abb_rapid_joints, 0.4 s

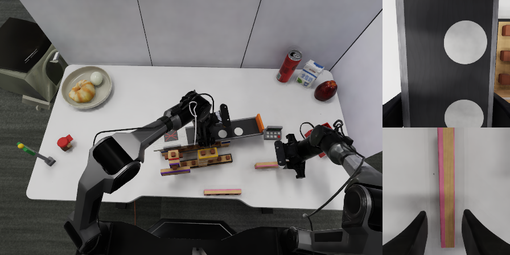R joints -8 94 -45 11 48 -112, 249 -302 60, -1 17 -98, 99 11 1, 29. L joints -43 124 -101 -4 62 38, 331 -32 90, 4 -16 -99, -98 -19 -1, 70. Camera 2 0 859, 42 3 -91, 4 -100 -1
T_ROB_R: MoveAbsJ [-8.4,94.0,-45.0,11.5,48.1,-111.7], vmax, fine, tool0;
T_ROB_R: g_MoveTo 29.5;
T_ROB_L: MoveAbsJ [-43.3,123.6,-101.5,-4.4,62.5,37.8], vmax, fine, tool0;
T_ROB_L: g_MoveTo 70.0;

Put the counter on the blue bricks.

T_ROB_R: g_MoveTo 30.1;
T_ROB_L: MoveAbsJ [-43.2,124.1,-100.6,-4.6,61.3,38.5], vmax, fine, tool0;
T_ROB_L: g_MoveTo 29.1;
